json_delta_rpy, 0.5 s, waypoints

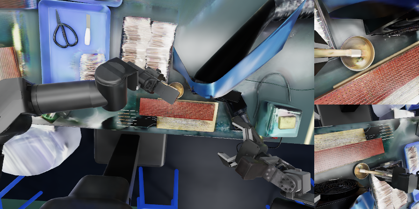R 210 -395 233, 15 52 -84, 96 -26 0, 104. L 346 -179 47, -18 -38 -91, -91 42 0, 15. Camera 447 -154 797, -25 -2 -97, 7 -100 1

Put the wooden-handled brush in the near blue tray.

{"right": {"position": {"x": -0.2, "y": 0.0, "z": 0.0}, "rotation": {"roll": -0.1, "pitch": 0.0, "yaw": 0.0}, "grip": 0.98}, "left": {"position": {"x": 18.2, "y": 33.3, "z": 47.7}, "rotation": {"roll": -1.2, "pitch": -0.5, "yaw": 10.6}, "grip": 0.00}}
